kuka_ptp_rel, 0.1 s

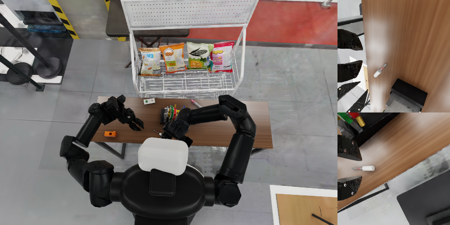R joints 81 -159 -61 -114 58 -34 37, 316 26 90, 13 24 -96, -87 49 0, 31. L joints -32 45 -38 -81 179 56 90, 342 170 107, -29 -54 -79, 33 -83 44, 20. Camera 4 -26 1327, 35 2 -94, 5 -100 -1

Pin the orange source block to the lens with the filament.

R: PTP_REL {A1 -0.04, A2 0.07, A3 -0.06, A4 -0.05, A5 -0.01, A6 -0.02, A7 0.00}
R: GRIP(31.2)
L: PTP_REL {A1 -0.52, A2 0.13, A3 -0.06, A4 1.53, A5 -0.11, A6 4.91, A7 0.17}
L: GRIP(20.5)
